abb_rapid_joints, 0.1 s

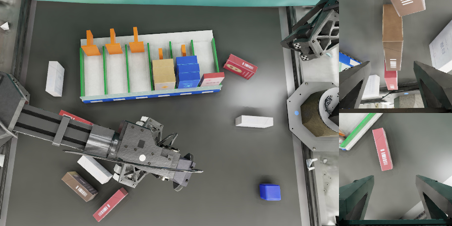R joints -40 -43 46 2 60 -1, 145 -287 221, 28 36 -89, 77 -64 -2, 42. L joints -16 35 -14 3 100 7, -97 84 86, 20 48 -85, -92 40 1, 42. Camera -137 -3 677, 21 -3 -98, 1 -100 4
T_ROB_R: MoveAbsJ [-40.3,-43.3,45.9,1.6,60.3,-0.6], vmax, fine, tool0;
T_ROB_R: g_MoveTo 42.5;
T_ROB_L: MoveAbsJ [-16.4,34.8,-13.8,3.3,99.8,7.4], vmax, fine, tool0;
T_ROB_L: g_MoveTo 42.3;

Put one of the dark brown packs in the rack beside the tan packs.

T_ROB_R: MoveAbsJ [-42.2,-42.3,46.3,0.6,59.9,-0.4], vmax, fine, tool0;
T_ROB_R: g_MoveTo 42.6;
T_ROB_L: MoveAbsJ [-16.6,33.8,-13.3,3.4,99.3,7.4], vmax, fine, tool0;
T_ROB_L: g_MoveTo 42.6;
